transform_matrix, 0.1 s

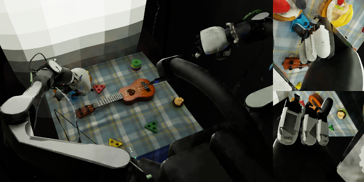R 414 -367 153, 1 0 -100, -45 -89 -1, 57, tips 40 116 72, 44 37 85, 26 79 3, 39 82 -12, 57 74 -22. L 554 184 31, 8 43 -90, 25 -88 -40, 41, tips 23 -106 81, 23 -43 87, 19 -76 14, 35 -75 4, 52 -75 -7. Camera -245 248 857, 62 -29 -73, -42 -91 0
right matrix: 0.895 -0.446 0.007 0.414 -0.446 -0.895 0.003 -0.367 0.004 -0.006 -1.000 0.153; gripper: 0.057; thumb: 0.040 0.116 0.072; index: 0.044 0.037 0.085; middle: 0.026 0.079 0.003; ring: 0.039 0.082 -0.012; little: 0.057 0.074 -0.022
left matrix: 0.965 0.250 0.076 0.554 0.195 -0.882 0.429 0.184 0.174 -0.400 -0.900 0.031; gripper: 0.041; thumb: 0.023 -0.106 0.081; index: 0.023 -0.043 0.087; middle: 0.019 -0.076 0.014; ring: 0.035 -0.075 0.004; little: 0.052 -0.075 -0.007

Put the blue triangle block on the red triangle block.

right matrix: 0.894 -0.447 0.008 0.414 -0.447 -0.894 0.003 -0.367 0.006 -0.006 -1.000 0.154; gripper: 0.061; thumb: 0.040 0.115 0.072; index: 0.044 0.038 0.085
left matrix: 0.975 0.205 0.090 0.540 0.147 -0.888 0.435 0.192 0.169 -0.411 -0.896 0.027; gripper: 0.039
